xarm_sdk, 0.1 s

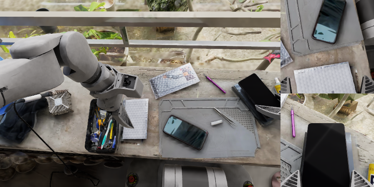R 579 -251 60, 51 33 -79, 54 -84 1, 76. L 504 210 158, -4 -31 -95, -99 13 -1, 106. Camera 291 119 834, 37 10 -93, 7 -99 -8
right.set_servo_cartesian([579.0, -251.0, 60.5, 179.6, -37.5, 33.1])
right.set_gripper_position(535)
left.set_servo_cartesian([503.9, 209.7, 158.4, -179.7, -17.9, -97.8])
left.set_gripper_position(753)

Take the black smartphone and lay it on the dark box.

right.set_servo_cartesian([578.7, -256.1, 46.0, 180.0, -37.4, 31.5])
right.set_gripper_position(455)
left.set_servo_cartesian([504.0, 209.6, 158.5, -179.7, -17.8, -97.8])
left.set_gripper_position(762)
